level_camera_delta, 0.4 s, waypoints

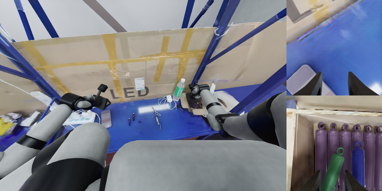R 409 612 541, 6 89 44, 100 -6 -3, 24. L -245 477 395, 28 77 58, 91 -1 -42, 26. Base. Camera 652, 0 72 70, 100 1 0

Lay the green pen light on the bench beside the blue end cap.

R498500502500499500476 L499500499501500500499 B499500500
